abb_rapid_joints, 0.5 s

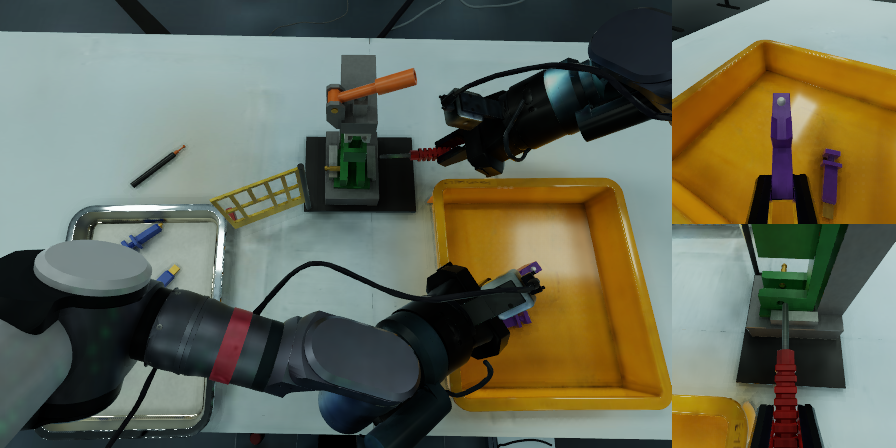R joints -68 -48 62 -49 55 -62 -11, 414 -156 98, -5 67 -74, 100 6 -1, 16. L joints -56 16 -93 -93 -31 45 12, 197 -201 94, 43 -75 -50, -87 -50 0, 14. Camera 139 14 612, 29 0 -96, 1 -100 1
T_ROB_R: MoveAbsJ [-68.5,-48.5,61.7,-48.8,54.7,-61.6,-11.2], vmax, fine, tool0;
T_ROB_R: g_MoveTo 15.9;
T_ROB_L: MoveAbsJ [-56.3,15.6,-92.7,-93.0,-31.2,44.9,11.9], vmax, fine, tool0;
T_ROB_L: g_MoveTo 13.9;

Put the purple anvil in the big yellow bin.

T_ROB_R: g_MoveTo 0.0;
T_ROB_L: MoveAbsJ [-56.4,15.6,-92.9,-92.8,-31.3,44.9,12.0], vmax, fine, tool0;
T_ROB_L: g_MoveTo 32.4;
